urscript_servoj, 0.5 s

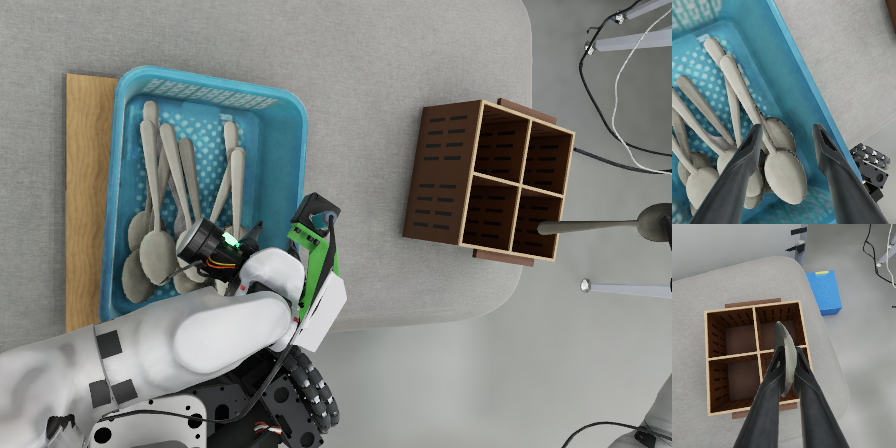R joints 7 -75 -42 4 72 -4 63, 270 -463 298, 72 -24 -65, -32 -95 -1, 6. L joints -56 14 -69 -6 -56 42 57, 266 -53 134, 38 -45 -81, -55 -81 19, 35. Camera 312 193 716, -5 -47 -88, -1 -88 48
servoj([0.1292, -1.3023, -0.7392, 0.0693, 1.2626, -0.0658, 1.1049]) # right
rq_move(216) # right
servoj([-0.9727, 0.2370, -1.2084, -0.1011, -0.9695, 0.7245, 0.9903]) # left
rq_move(39) # left

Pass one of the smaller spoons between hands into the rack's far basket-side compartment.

servoj([0.1012, -1.3687, -0.6851, 0.1593, 1.2983, -0.0380, 1.1061]) # right
rq_move(255) # right
servoj([-0.5707, -0.0861, -0.8374, -0.0349, 0.0068, 0.7496, 1.5172]) # left
rq_move(41) # left
